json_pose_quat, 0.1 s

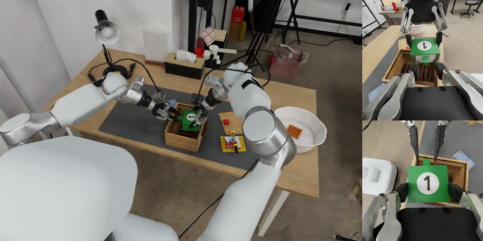R 620 -33 154, -9 50 -86, 98 18 0, 80. L 608 24 168, 16 -80 -58, -98 -19 -1, 35. Camera -74 -188 968, 63 18 -75, 28 -96 0
{"right": {"position": [0.620, -0.033, 0.154], "rotation": [0.199, -0.617, -0.742, -0.169], "gripper": 0.080}, "left": {"position": [0.608, 0.024, 0.168], "rotation": [0.288, 0.684, -0.566, 0.358], "gripper": 0.035}}

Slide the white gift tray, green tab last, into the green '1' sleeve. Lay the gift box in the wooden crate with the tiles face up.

{"right": {"position": [0.631, -0.027, 0.151], "rotation": [0.195, -0.634, -0.728, -0.173], "gripper": 0.039}, "left": {"position": [0.616, 0.051, 0.193], "rotation": [0.272, 0.702, -0.554, 0.355], "gripper": 0.040}}
